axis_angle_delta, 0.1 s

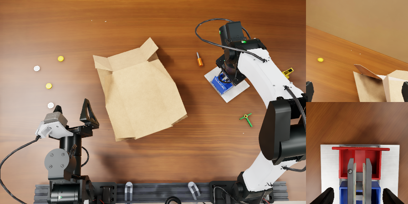R 393 -247 80, 20 -28 -94, -82 -57 -1, 52. L 242 263 185, 100 6 -7, 8 -94 34, 92. Camera 29 37 896, 30 -1 -95, -1 -100 0

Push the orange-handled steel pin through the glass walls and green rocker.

right position: -0.2 0.1 -0.3; rotation: -0.24 0.68 0.69 0.7; gripper: 5.1
left rotation: 0.38 -0.91 -0.14 0.1
